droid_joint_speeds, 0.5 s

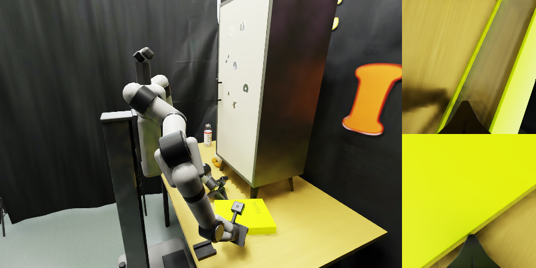R joints 37 97 -16 -102 47 -32 -9, 259 -390 28, 64 38 -66, 57 -82 8, 0. L joints -16 10 -83 -74 115 -16 3, 309 -198 24, 43 -73 -53, 28 -45 85, 0. Camera -110 -893 672, 35 87 -34, 93 -37 0

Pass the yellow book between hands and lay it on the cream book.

[-0.01, 0.03, -0.02, -0.06, 0.06, 0.03, -0.01, 1.00, 0.01, -0.06, -0.02, 0.03, -0.02, -0.06, 0.03, 1.00]
